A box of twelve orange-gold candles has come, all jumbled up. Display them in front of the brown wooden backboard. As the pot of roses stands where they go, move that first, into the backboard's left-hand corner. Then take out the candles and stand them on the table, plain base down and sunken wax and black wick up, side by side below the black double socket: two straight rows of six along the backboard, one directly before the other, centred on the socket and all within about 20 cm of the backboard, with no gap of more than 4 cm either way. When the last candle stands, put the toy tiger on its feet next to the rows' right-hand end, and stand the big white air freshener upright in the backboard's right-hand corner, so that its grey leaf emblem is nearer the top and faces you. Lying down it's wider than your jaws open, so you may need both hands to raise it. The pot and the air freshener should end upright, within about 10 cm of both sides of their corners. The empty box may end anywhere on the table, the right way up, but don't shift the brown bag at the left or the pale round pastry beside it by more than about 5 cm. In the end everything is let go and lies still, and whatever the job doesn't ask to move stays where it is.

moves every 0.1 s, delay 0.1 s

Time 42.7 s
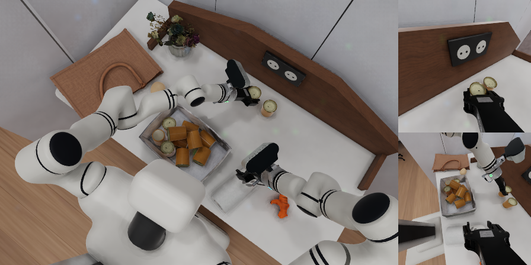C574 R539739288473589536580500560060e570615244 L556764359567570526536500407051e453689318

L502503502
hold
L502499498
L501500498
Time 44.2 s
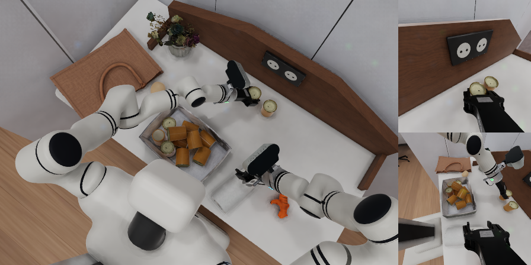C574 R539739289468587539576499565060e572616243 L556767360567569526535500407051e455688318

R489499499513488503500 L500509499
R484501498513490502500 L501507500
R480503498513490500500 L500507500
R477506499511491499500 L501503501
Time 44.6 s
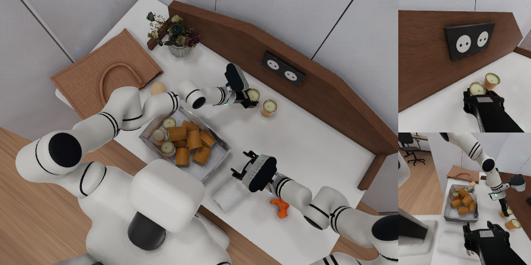C574 R531737291458575550560481578060e580626234 L556771360567569526535500407051e457688317

R475507503510491497500
R471509507510491496500 L499501500500500500514
R468512507509492497500 L499501500500500500510
R476506507505496499500 L499501500500500500508
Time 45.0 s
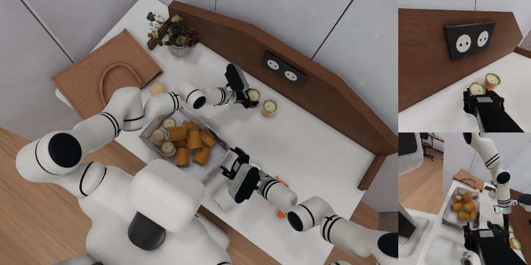C574 R522740294456570556546464581060e583637232 L556771360567569526535500407059e458688317

R473502513507494498500 Le501496504
R471506517510491494500 Le501496505
R473505513507492496500 L499499504
R472506514507492495500 L496494502
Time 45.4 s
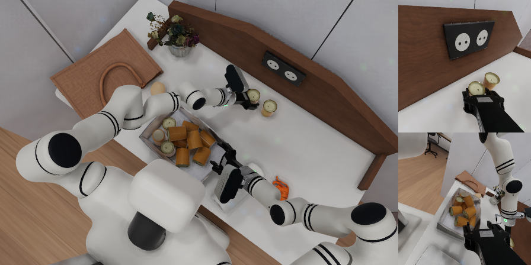C574 R513742301455567559536453580060e577641244 L556771359568569525535500406060e457688318

R472510516508492492500 L493491500
R471508513506493495500 L492492500
R470510512506492495500 L489489500
R470514514508491492500 L487485498
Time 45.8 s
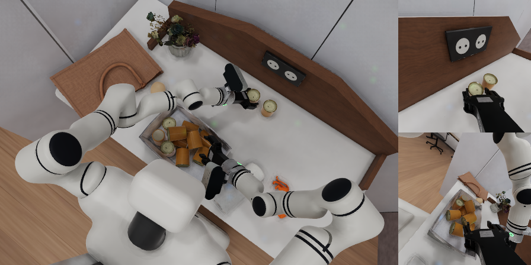C574 R506745307456565562525443578060e569644254 L555767358568569525535500406060e452689320

R470512511507492493500 L487486499
R470513507505492494500 L482483496500502503500
R471515508505492493500 L476478493500504505500
R474514507505493494500 L478479496500505505500
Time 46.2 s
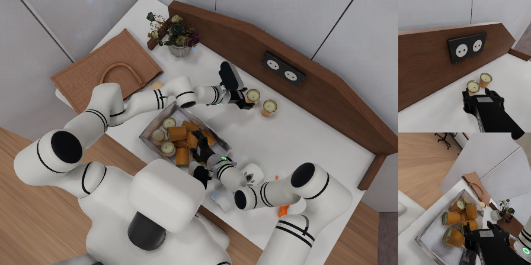C574 R495750313457564564509433573060e557649263 L548759355566571523532501405060e442689323

R484508501502495497500 L474486494500506506500e478486516
R493503498 L469489491500508508500
R498501499 L465490490500509509500
R499501498 L477493495500505505500
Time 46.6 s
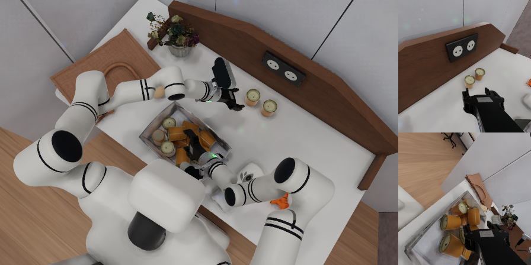C574 R491752314456564563504431572060e552651265 L539754351562577516523502403060e435684328

R499501498 L476496495500504505500
R499501498 L469497490500507507500
L463496489501508508500
L475498495500505505500e485495501
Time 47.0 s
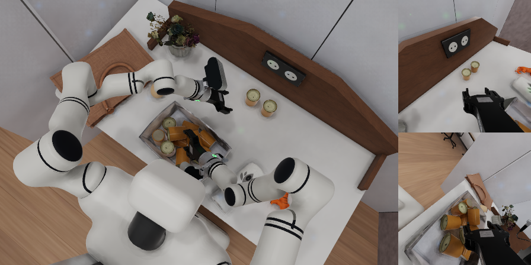C574 R491752314456564563504431572060e552651266 L528752347557581511513504401060e428680332

L475499495500505505500e486495501
L469498492500506506500
L463498490500508508500
L475499495500505505500
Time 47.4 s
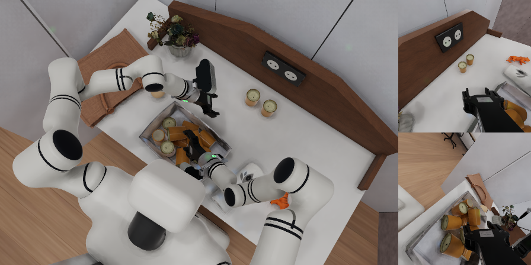C574 R491752314456564563504431573060e552651266 L515750343550586505502505400060e420675333

L475498496500505505500
L468498492500507507500
L462498493500508508500
L474499496500505505500
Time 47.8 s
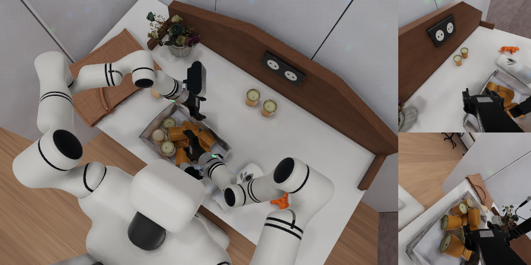C574 R491752314456564563504431573060e551651266 L504749340544590500491504401060e415670335

L474498497500505505500
L468496494500508506500
L462495494501508508500
L475497497501505505500
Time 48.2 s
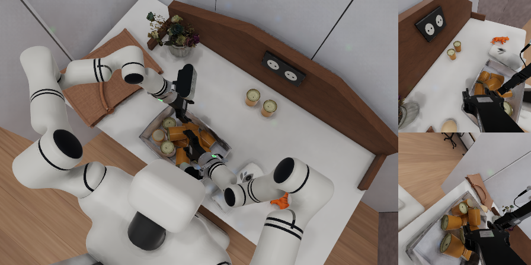C574 R491752314456564563504431573060e551651266 L492748338536593497481504402060e410665335

L475496497500506505500e491493498
L469495495500507507500e489491498
L468495495500506507500
L476495496500506505500
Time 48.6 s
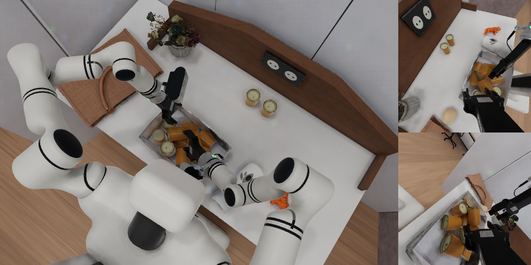C574 R491752314456564563504431573060e551651266 L483746336529595494472502404060e406662335

L480496498501505504500
L483496498501504504500
L485497498500503503500
L488498499500502502500
